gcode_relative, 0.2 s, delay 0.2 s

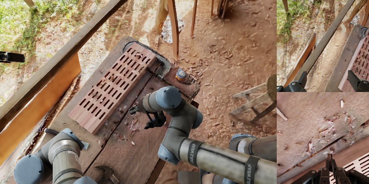R 303 15 135, 12 38 -92, -54 80 26, 11. L 371 467 413, 45 -1 -89, 2 -100 2, 88. Camera 41 0 1004, 37 1 -93, 7 -100 2

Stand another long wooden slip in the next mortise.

T1 G91 G1 X7.1 Y37.2 Z-4.9 A2.3 B-7.6 C4.7 S0.5
